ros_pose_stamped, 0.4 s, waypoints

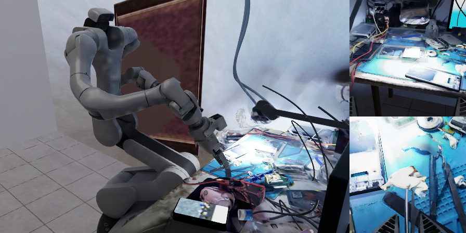R 372 -163 28, 36 42 -84, 76 -65 0, 23. L 171 93 130, 90 -8 -43, -8 -100 1, 119. Base. Camera 577 -1188 604, -35 87 -34, 93 38 0
right_pose: {position: {x: 0.3721, y: -0.1633, z: 0.0279}, orientation: {x: -0.870, y: -0.402, z: -0.260, w: 0.120}}
right_gripper: {position: 0.0231}
left_pose: {position: {x: 0.1708, y: 0.0933, z: 0.1297}, orientation: {x: 0.844, y: -0.029, z: 0.535, w: 0.027}}
left_gripper: {position: 0.1192}
base: {forward: 0.0000, left: 0.0000, turn_left: 0.000}

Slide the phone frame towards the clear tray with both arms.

right_pose: {position: {x: 0.3712, y: -0.1544, z: 0.0491}, orientation: {x: -0.865, y: -0.411, z: -0.259, w: 0.122}}
right_gripper: {position: 0.0387}
left_pose: {position: {x: 0.2201, y: 0.0900, z: 0.1071}, orientation: {x: 0.834, y: -0.134, z: 0.528, w: 0.093}}
left_gripper: {position: 0.0996}
base: {forward: -0.0003, left: -0.0001, turn_left: 0.000}
